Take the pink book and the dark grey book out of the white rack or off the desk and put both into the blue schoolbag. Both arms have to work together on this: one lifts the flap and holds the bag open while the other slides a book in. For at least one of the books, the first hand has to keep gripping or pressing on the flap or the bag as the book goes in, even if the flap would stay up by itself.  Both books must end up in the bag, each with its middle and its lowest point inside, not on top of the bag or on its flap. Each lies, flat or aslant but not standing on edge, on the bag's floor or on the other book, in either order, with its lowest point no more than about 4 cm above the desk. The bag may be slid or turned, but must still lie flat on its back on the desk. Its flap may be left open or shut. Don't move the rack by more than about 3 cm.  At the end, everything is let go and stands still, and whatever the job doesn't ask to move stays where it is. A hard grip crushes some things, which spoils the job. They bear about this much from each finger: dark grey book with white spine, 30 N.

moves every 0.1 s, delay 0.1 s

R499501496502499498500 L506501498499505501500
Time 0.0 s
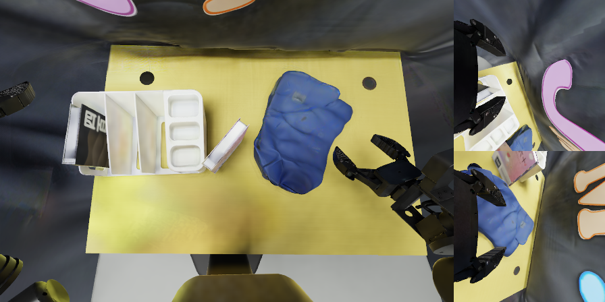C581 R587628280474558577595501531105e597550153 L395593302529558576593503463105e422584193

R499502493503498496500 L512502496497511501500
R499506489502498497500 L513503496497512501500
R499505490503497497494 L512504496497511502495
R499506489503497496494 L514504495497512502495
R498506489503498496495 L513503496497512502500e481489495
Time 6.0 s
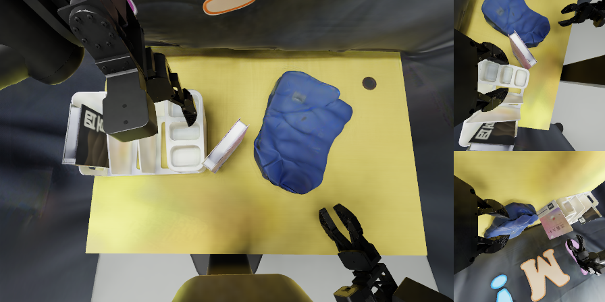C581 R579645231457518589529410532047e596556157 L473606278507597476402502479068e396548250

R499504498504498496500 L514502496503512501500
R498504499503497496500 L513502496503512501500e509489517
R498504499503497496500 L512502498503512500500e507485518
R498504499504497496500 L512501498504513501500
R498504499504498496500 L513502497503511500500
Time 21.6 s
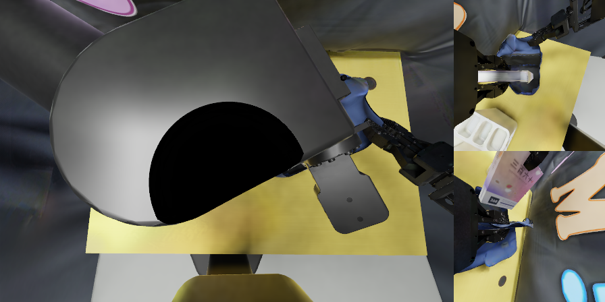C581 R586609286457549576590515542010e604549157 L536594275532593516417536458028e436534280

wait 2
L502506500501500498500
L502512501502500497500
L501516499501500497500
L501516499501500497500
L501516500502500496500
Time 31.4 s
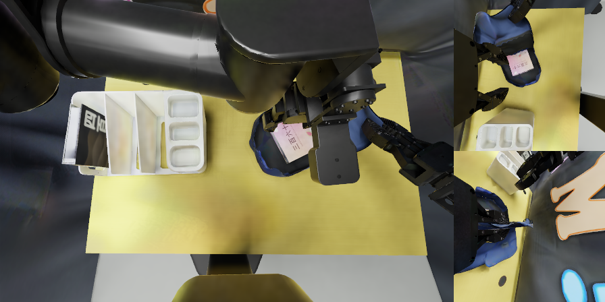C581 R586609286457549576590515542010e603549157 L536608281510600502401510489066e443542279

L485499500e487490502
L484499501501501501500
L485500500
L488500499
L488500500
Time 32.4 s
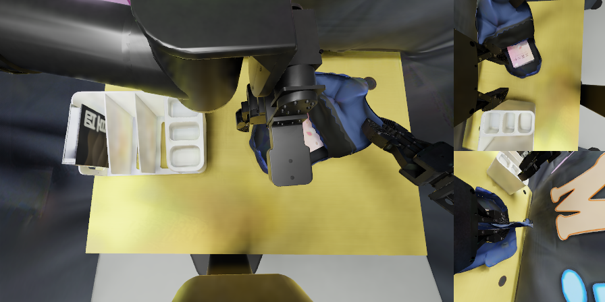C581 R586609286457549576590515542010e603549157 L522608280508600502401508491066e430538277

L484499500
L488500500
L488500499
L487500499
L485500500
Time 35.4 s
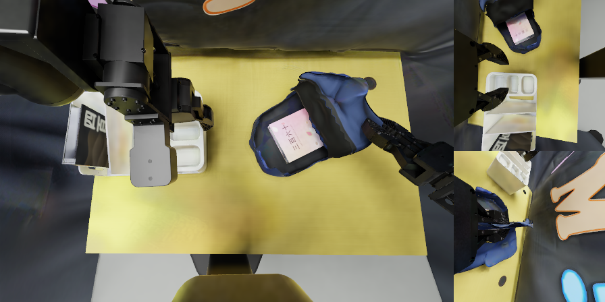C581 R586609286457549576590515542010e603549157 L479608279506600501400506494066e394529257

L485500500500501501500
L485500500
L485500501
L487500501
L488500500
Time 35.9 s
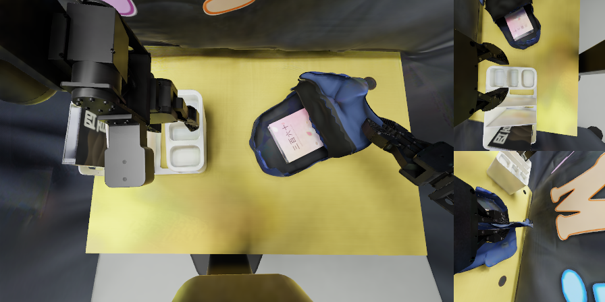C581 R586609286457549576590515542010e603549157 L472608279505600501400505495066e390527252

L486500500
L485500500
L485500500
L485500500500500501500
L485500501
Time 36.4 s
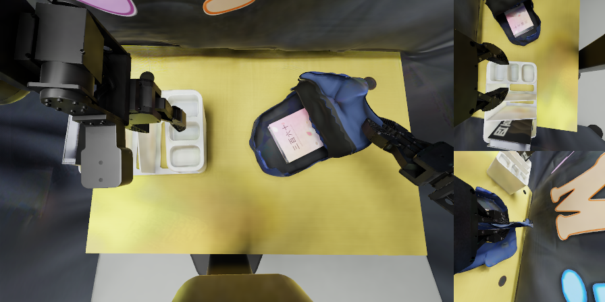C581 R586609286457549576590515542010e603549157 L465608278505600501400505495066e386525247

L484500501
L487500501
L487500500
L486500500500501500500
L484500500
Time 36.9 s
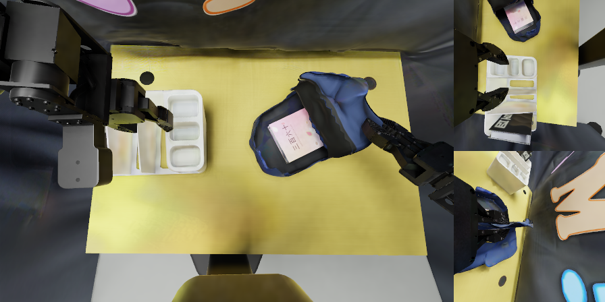C581 R586609286457549576590515542010e603549157 L458608278504600500400504496066e383524242

L485500501
L485500501
L485500501500500501500
L484500500
L487500500
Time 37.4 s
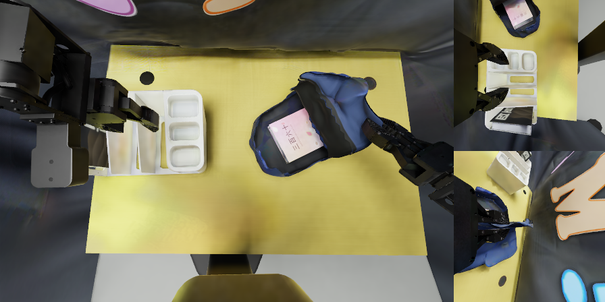C581 R586609286457549576590515542010e603549157 L451608278503600500400503496066e380523237

L487500500
L486500500
L484500501500500501500
L485500501
L485500501
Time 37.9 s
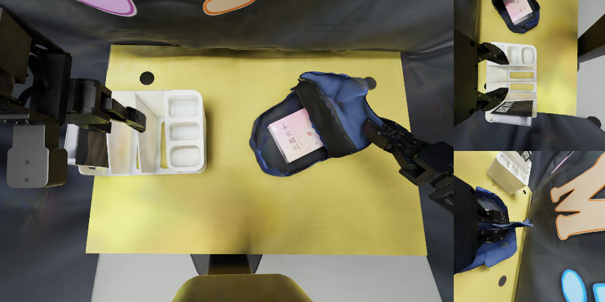C581 R586609286457549576590515542010e603549157 L444608277503600500400503497066e378522232

L484500501
L484500501501501500500
L487500501
L488499501
L486499501
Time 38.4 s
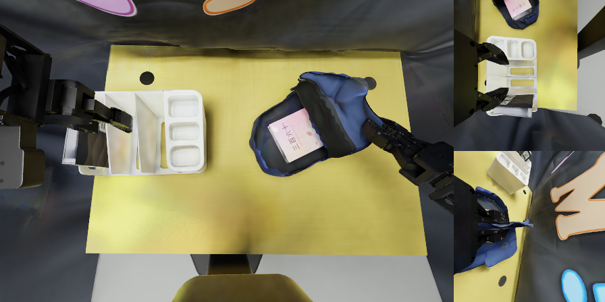C581 R586609286457549576590515542010e603549157 L437608277503600500400503498066e377521228

L484500501500500501500
L484500501
L485499501
L484499501
L484500501
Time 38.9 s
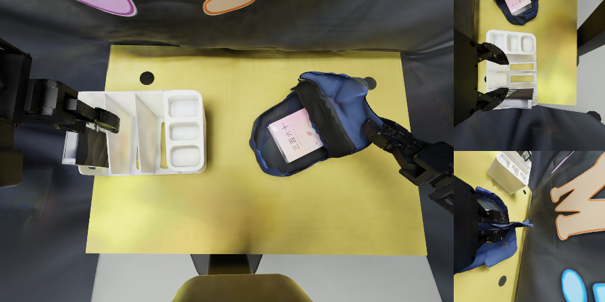C581 R586609286457549576590515542010e603549157 L430608277502600500400502498066e376520224

L487500501
L488499501
L486499501500501501500
L484500501
L485500501
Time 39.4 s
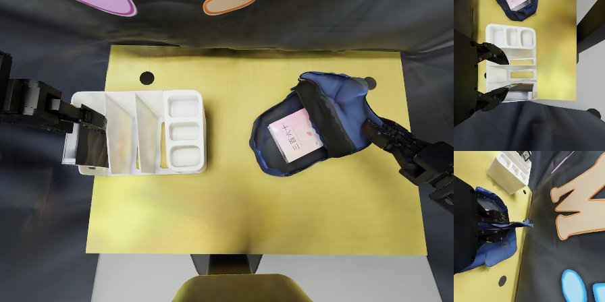C581 R586609286457549576590515542010e603549157 L423608277501600499400501499066e376520221

L484499500
L484499500
L485500501
L487500501
L488499501
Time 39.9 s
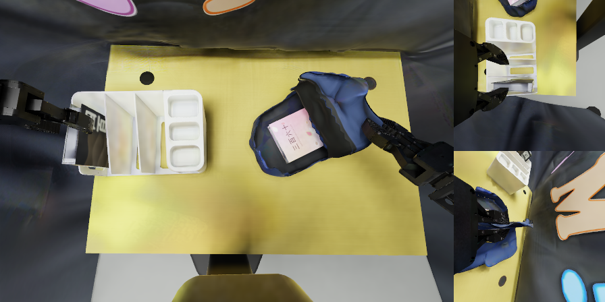C581 R586609286457549576590515542010e603549157 L416608276501600499400501499066e375519219

L489499501
L489499501500500501500
L490500500
L491500501
L492500500
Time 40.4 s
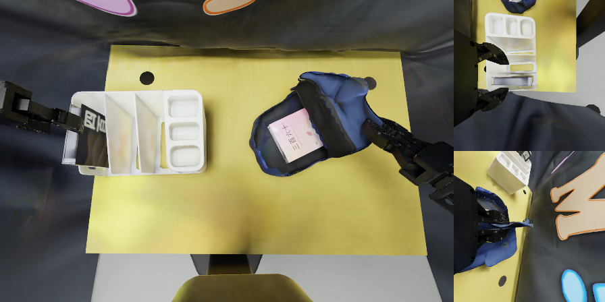C581 R586609286457549576590515542010e603549157 L411608276500600499400500499066e375519217

L493499501
L493499501
L494499501
L494500500
L494500500
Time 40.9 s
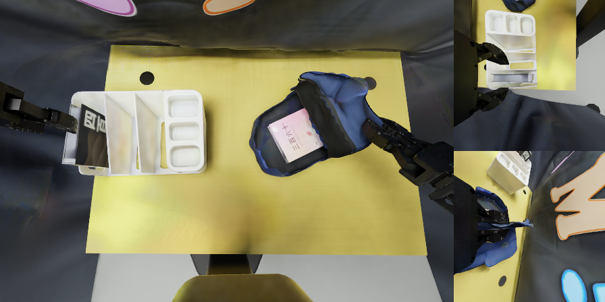C581 R586609286457549576590515542010e603549157 L408608276500600499400500499066e375519217

L494500501500501501500
L495499501
L495499501
L494500501
L494500500
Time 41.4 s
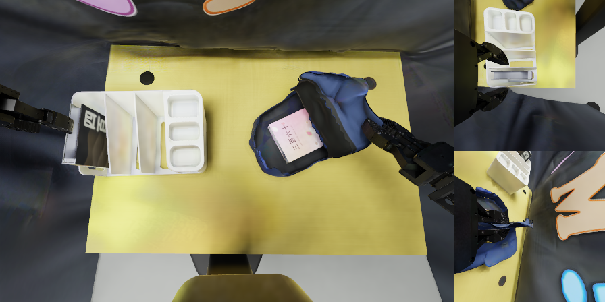C581 R586609286457549576590515542010e603549157 L406608276500600499400500500066e375519216

L495500500
L495499501
L496499501
L498499501
L499500500
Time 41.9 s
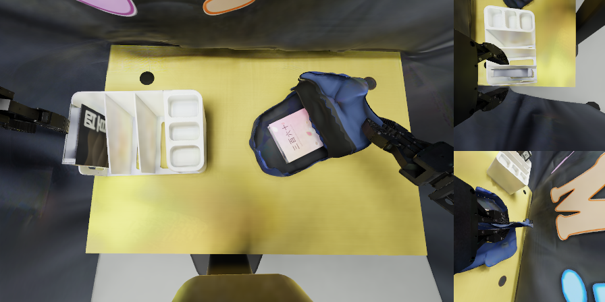C581 R586609286457549576590515542010e603549157 L404608276500600499400500500066e375519216

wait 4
L502505500
L504510500501499500500
L506514498
L507514497
L506514497500499500500
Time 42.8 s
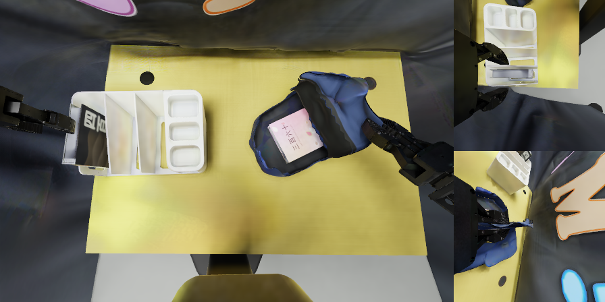C581 R586609286457549576590515542010e603549157 L406612277499600500400499499066e375519216

L505514498
L503515497
L503515498
L502515498
L501515498
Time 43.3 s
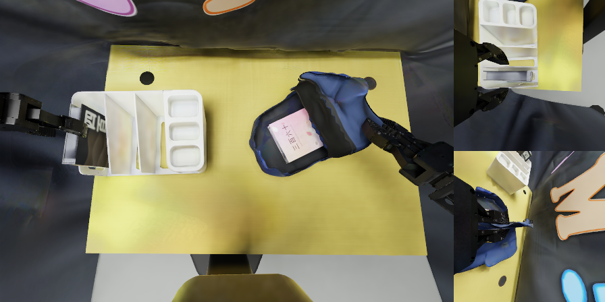C581 R586609286457549576590515542010e603549157 L407618277500600501400500498066e375520217

L500516498499499500494
L500516498499499500494
L500515498499500500488
L500515498500500500488
L500510499500500500488
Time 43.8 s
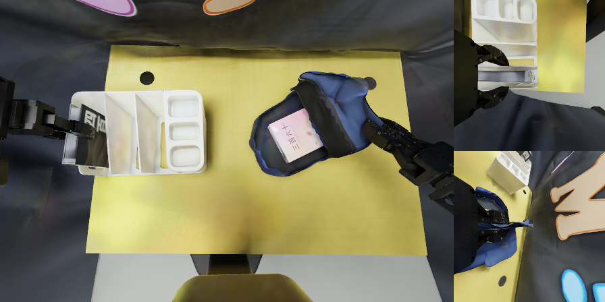C581 R586609286457549576590515542010e603549157 L407626277500600501400500497055e375521219

L500504498499500500488
L501501499499500500488
L500501499500500500488
L500501499500500500488
L500501499500500500488
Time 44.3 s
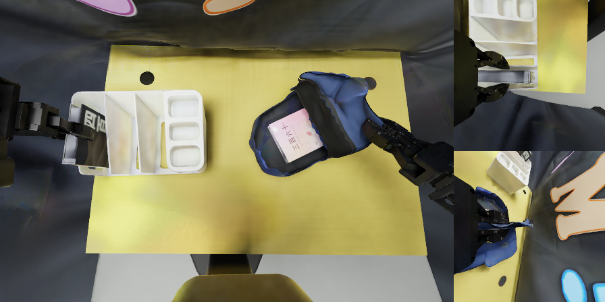C581 R586609286457549576590515542010e603549157 L407626276500600501400500497038e375522220

L500500499500500500488
L500500499500500500488
L500500500500500500488
L500500500500500500488
L500500500500500500494
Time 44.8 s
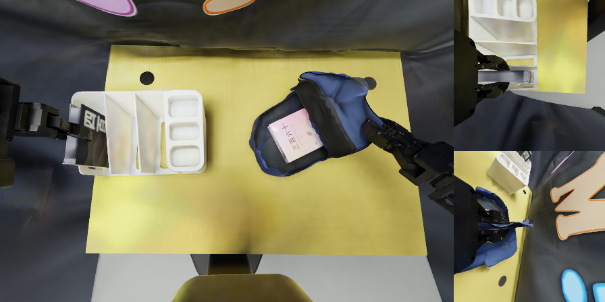C581 R586609286457549576590515542010e603549157 L407627276500600501400500497028e375521219

L500500500500500500494
L500500500500500500494
L500500500500500500504
L500485498
L500469496
L500456494
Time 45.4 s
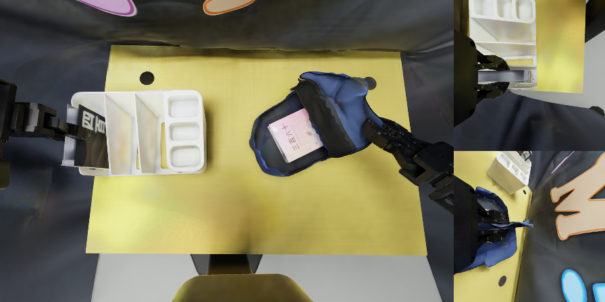C581 R586609286457549576590515542010e603549157 L407621274500600499400500497028e375520216

L500451493
L500447490
L500445489
L500445488
L500445488
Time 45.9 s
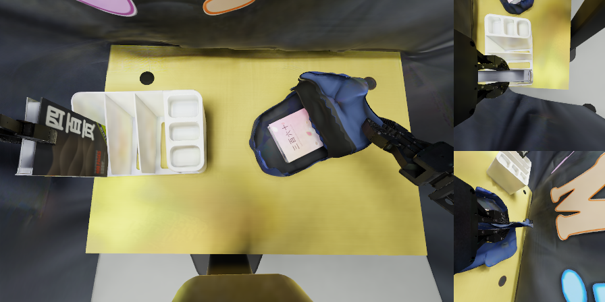C581 R586609286457549576590515542010e603549157 L408595267500600499400500497028e374517206

L499446487
L499446487
L499468493
L500490499
hold
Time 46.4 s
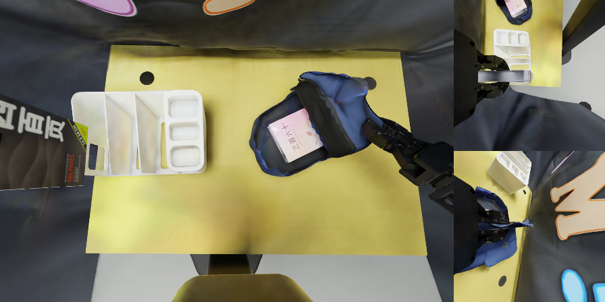C581 R586609286457549576590515542010e603549157 L408576262500600500400500497028e375515199

hold
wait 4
L502500501e500500502
L508501504499500498500e499501506
L517502507499499496500e499501511
L527502510498499494500e499502516
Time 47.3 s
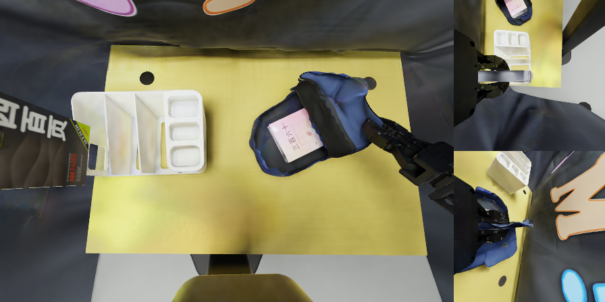C581 R586609286457549576590515542010e603549157 L411577264502600500400502496028e375515202

L535503512498499493500e499503521
L544503514497498491500e499503526
L550502516497498490500e500503530
L556502516496498489500e502503534
L562502515495497489500e504503537
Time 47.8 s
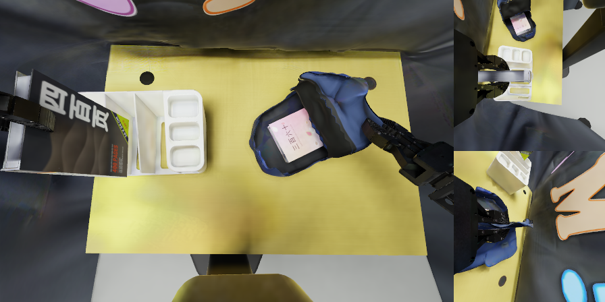C581 R586609286457549576590515542010e603549157 L433578272518598495402518491028e375516214

L566501514495496489500e506503540
L570501512495496489500e509503542
L572501511494496489500e512502544
L574501508494496490500e516502546
L573502506494495491500e519501546
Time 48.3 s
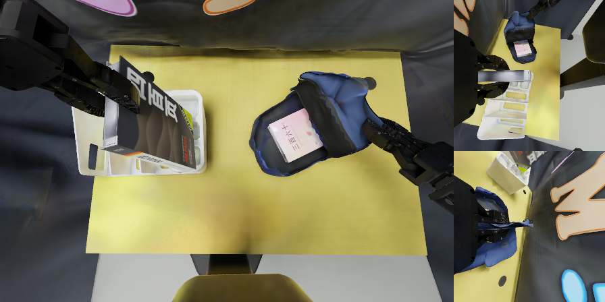C581 R586609286457549576590515542010e603549157 L468578279537592489408535480028e380518235

L572504503495495492500e523501545
L570506502495494494500e526500545
L568508498496494495500e530499544
L564510496497494497500e533498542
L559513494498494498500e536498539
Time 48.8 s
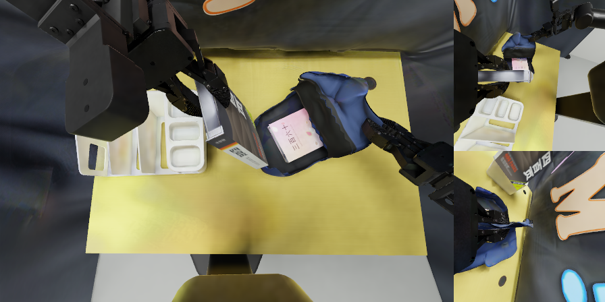C581 R586609286457549576590515542010e603549157 L503582280548587488416542465028e393518257

L554515493500495499500e538497536
L548517492501495500500e539497533
L543518492502495501500e540497529
L537519492503495502500e541496526
L531519492505495503500e541496522
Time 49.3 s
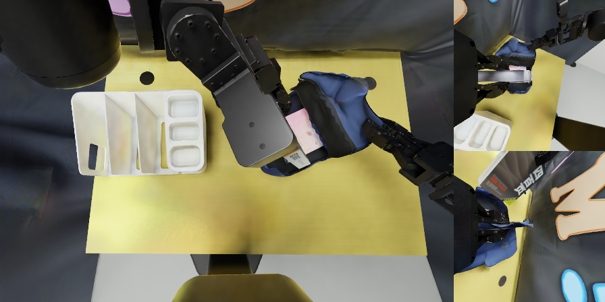C581 R586609286457549576590515542010e603549157 L527590278549587495421543457028e412516273

L525518493506496503500e540496519
L521516493507497503500e538496515
L517515496508497503500e536496512
L514513496508498502500e533496510
L510511497508499502500e529497507
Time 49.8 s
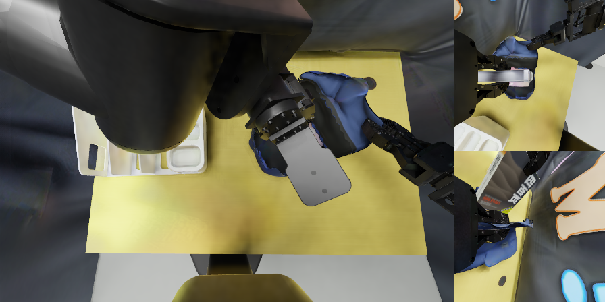C581 R586609286457549576590515542010e603549157 L538598276545589510422545457028e431515281

L507509498507499502500e526497505
L506507499506500502500e523497504
L504505500506500501500e518498503
L503503500505500501500e514499502
L502502499e509499501
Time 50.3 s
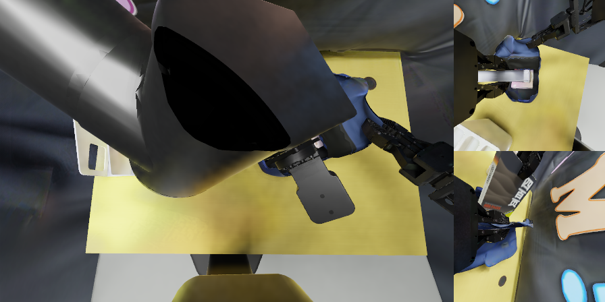C581 R586609286457549576590515542010e603549157 L540602276542589520421546460028e441514283

Le504499500
hold
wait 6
L499505500501500498500
L497511499502500496500
L494516497502500495500
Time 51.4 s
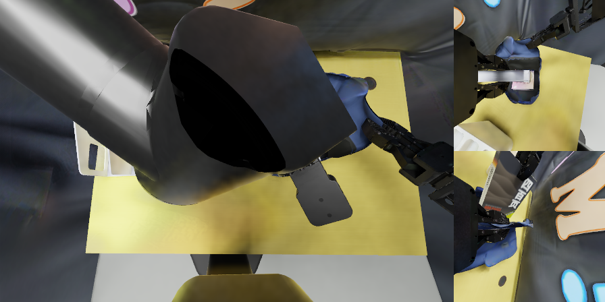C581 R586609286457549576590515542010e603549157 L540603277545587522422550462028e441516283

L494516496502500495500
L494516496501500496500
L494516496501500496500e489521497
L495512497501500497500e490519497
L495514495501500497500
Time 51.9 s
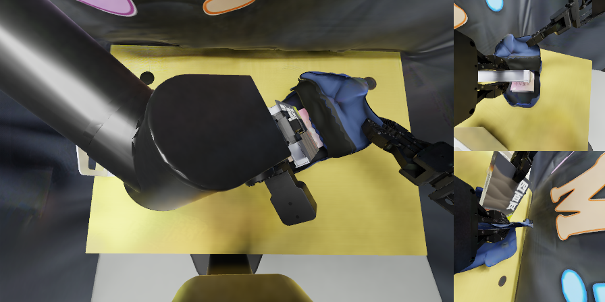C581 R586609286457549576590515542010e603549157 L538610276552582525427558464028e437523282

L497514496502500496500
L494517496501500496500
L494516496501500495500
L494516498502499495500
L494517497502500496500
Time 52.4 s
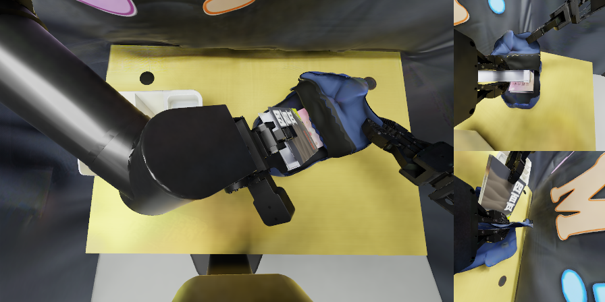C581 R586609286457549576590515542010e603549157 L537616275559575529432566467028e433530280

L496513497501500497500
L497512498501500496500e490517494
L498513499502500494500e489520492
L495518498502499494500
L497518497503500494500
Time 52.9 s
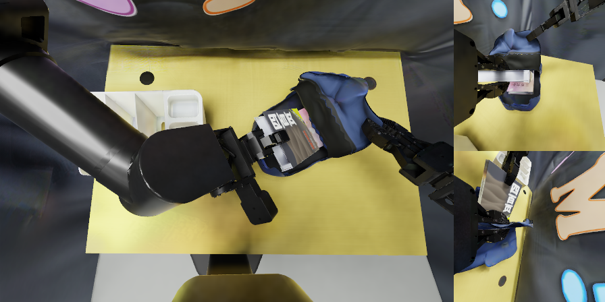C581 R586609286457549576590515542010e603549157 L536623275566568532439573470028e430537277

L497517497503500494500
L497513497501500497500
L498513498501500496500
L502512500503500493500
L499518500503499493500
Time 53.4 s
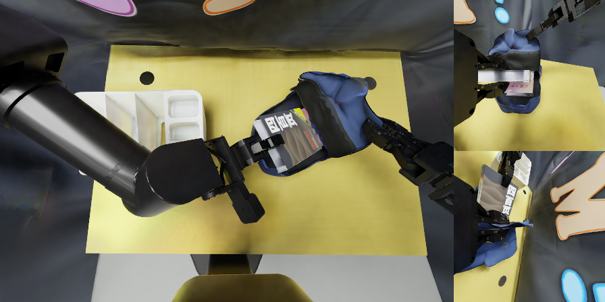C581 R586609286457549576590515542010e603549157 L536628275573559536447581474028e428544274

L500517499503500493500
L500515499502500495500
L502514500502500495500
L506512501502500495500
L507514502502500495500
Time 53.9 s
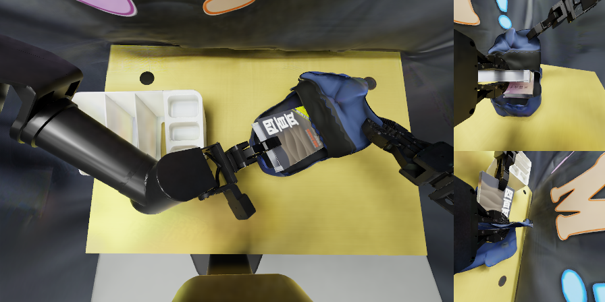C581 R586609286457549576590515542010e603549157 L537635276578549538456587479028e427552270

L508512502502500494500e501519489
L508513503502499494500e501519488
L504509502501499497500
L506507502501500498500
L510506504502500496500
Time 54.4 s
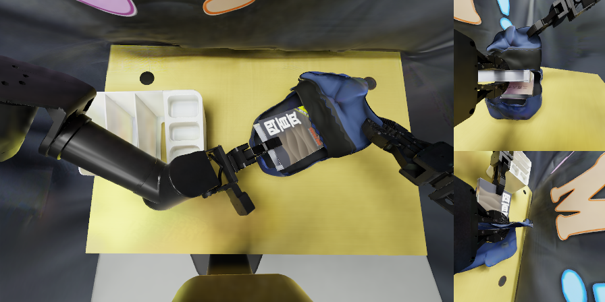C581 R586609286457549576590515542010e603549157 L540640277582542540463591481028e429559266

L512508504502500496500
L512508504501500496500
L509505503501500497500
L509504504
L512504504501500498500e505511492
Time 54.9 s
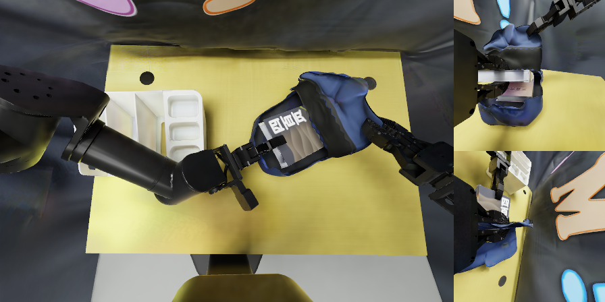C581 R586609286457549576590515542010e603549157 L545644279584537541467593484028e433563264

L514505505501500497500e506513490
L513504505501500497500
L511504505500500500500
L509503504499500502500
L505502502497500505514
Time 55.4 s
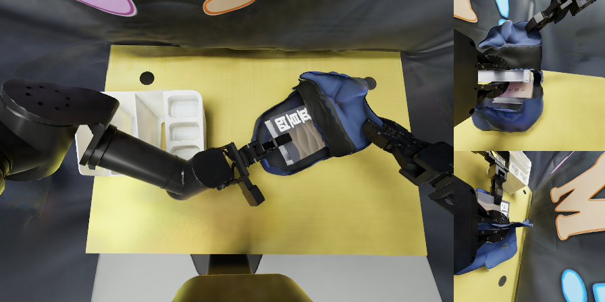C581 R586609286457549576590515542010e603549157 L551646282584535541469594485028e436566262

L501504500496500507511e497498501
L500504499496500509525e497496503
L499506499494499511519
L500507499493500514522
L501508499492500516514
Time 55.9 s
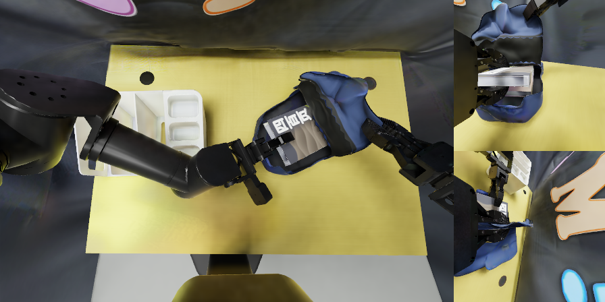C581 R586609286457549576590515541010e603549157 L550650282575555537451584476055e438564265

L500510500492500516514
L501511500492501516509e513495506
L500507501496501510506e505501500
L502507501496500509509
L499514497492499514507
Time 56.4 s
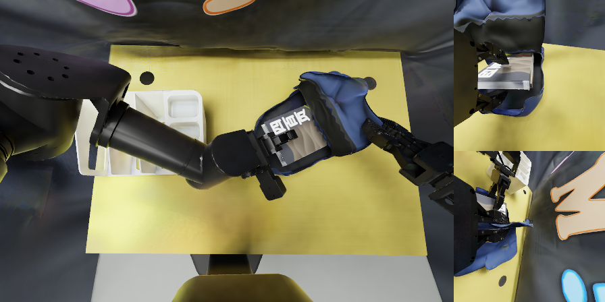C581 R586609286457549576590515542010e603549157 L549656281559576529432565467070e444560269

L503506500495500509506
L502500501496500510512
L498500500493500515510e514497502
L495485498494500512508e503495503
L486478495496499508500
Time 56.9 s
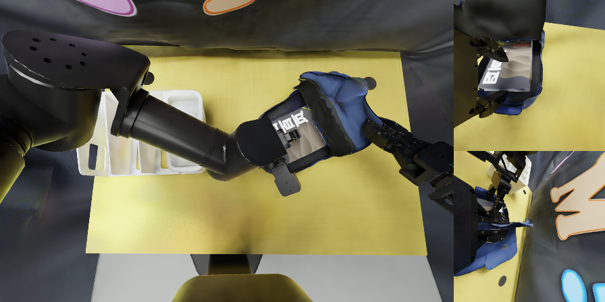C581 R586609286457549576590515542010e603549157 L548656281540589520420545460083e449556272

L485464492498500504493
L489452494499500501494
L489446494500500500493e478481509
L489444494e478481507
L489444492
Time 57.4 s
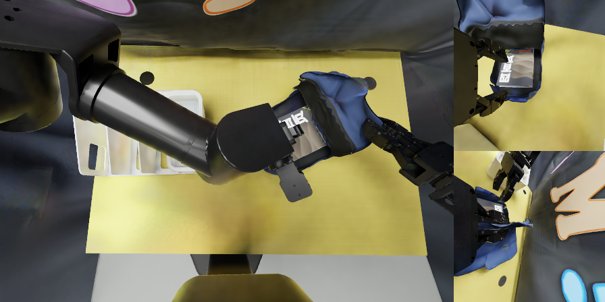C581 R586609286457549576590515542010e603549157 L541634277536592518418540459077e443548276

L489443494
L493466496
L498488499
L498500499
L498501499
